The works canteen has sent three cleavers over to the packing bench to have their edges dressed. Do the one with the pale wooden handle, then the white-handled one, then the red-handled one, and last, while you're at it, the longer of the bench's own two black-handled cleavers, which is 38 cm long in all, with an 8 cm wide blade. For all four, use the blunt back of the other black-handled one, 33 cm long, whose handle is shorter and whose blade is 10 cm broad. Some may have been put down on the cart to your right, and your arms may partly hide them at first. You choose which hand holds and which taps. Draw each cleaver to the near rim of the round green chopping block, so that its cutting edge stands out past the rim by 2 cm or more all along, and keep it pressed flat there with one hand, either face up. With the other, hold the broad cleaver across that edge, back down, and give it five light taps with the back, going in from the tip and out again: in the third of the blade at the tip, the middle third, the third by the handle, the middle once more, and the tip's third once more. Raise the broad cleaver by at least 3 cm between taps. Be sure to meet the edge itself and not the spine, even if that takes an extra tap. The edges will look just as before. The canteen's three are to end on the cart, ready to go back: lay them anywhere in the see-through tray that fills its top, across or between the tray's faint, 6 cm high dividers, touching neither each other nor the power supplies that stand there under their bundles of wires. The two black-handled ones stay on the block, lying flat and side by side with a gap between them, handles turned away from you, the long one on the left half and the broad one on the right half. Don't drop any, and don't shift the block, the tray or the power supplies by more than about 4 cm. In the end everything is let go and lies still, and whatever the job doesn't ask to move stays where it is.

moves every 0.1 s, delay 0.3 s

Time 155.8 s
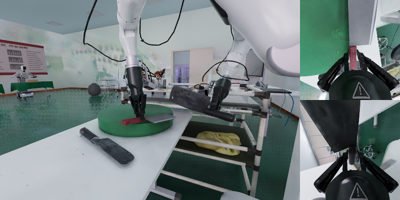C511 R566541392446541426527591531031e649456487 L489555413512598486564481426029e487430383

L502501502
L502500503
L502500503
L502500502
L502500502
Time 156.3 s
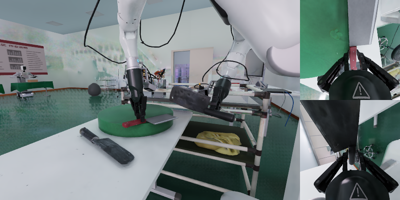C511 R566541392446541426527591531031e649456487 L489557413512598486564481426029e487430383

L502500502
L502500501
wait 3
L500501500
L500502500
L500503500
L500500500
hold
hold
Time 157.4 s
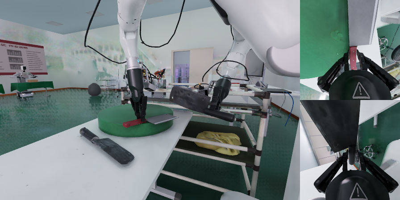C511 R566541392446541426527591531031e649456487 L490557414513598486564481426029e487430384

hold
L499501499
L499502499
hold
hold
hold
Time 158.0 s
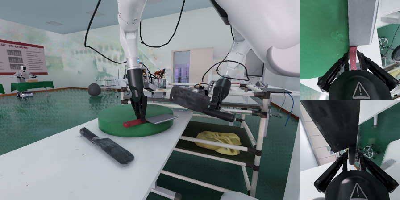C511 R566541392446541426527591531031e649456486 L490557414513598486564481426029e488430384

hold
R493509494501503501490
R485519488501506502490
R482522484500508501490
R481520485500508502490
R488510490500505501490
R494511494
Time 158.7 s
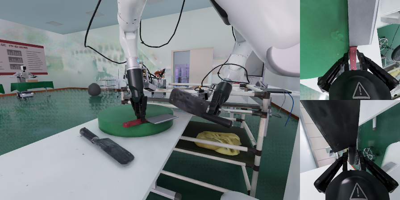C511 R562548389441542431527591531031e649460478 L490557414513598486564481426029e488430384

R497517498
R496519499
R495507498
R496502498
R499504500
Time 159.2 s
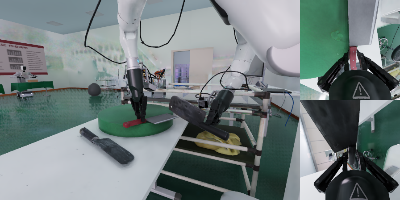C511 R560557387438542434528591531031e645465468 L490557414513598486564481426029e488430384

R499505501499501500490
R498504500
R498503500
R498504500
R499505501
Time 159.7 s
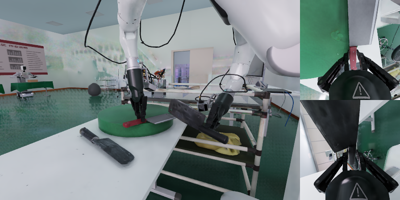C511 R559559386437541434528591529031e640468465 L490557414513598486564481426029e488430384

R498504501499500500490
R500500500
R500500500
R502501500
R502502501
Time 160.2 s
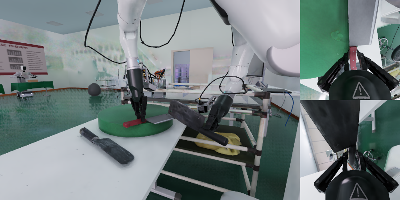C511 R558560386437540433528592528031e637469463 L490557414513598486564481426029e488430384

R502502501
R502501501
R502501501
hold
hold
hold
